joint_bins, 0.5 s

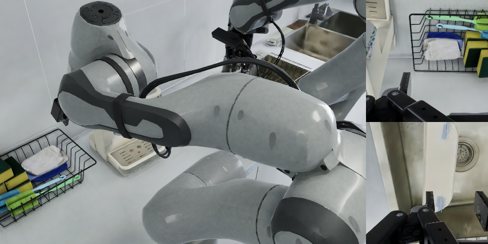R joints -19 -30 17 -155 11 125 89, 363 -319 227, 0 0 -100, 99 -14 0, 43. L joints 1 -64 8 -162 4 126 6, 346 348 386, 47 -2 -88, 1 100 -1, 88. Camera -322 674 914, 55 -56 -62, -71 -70 1

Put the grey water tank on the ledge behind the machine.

129 148 131 111 129 167 128 184 128 128 128 128 128 128 128 255
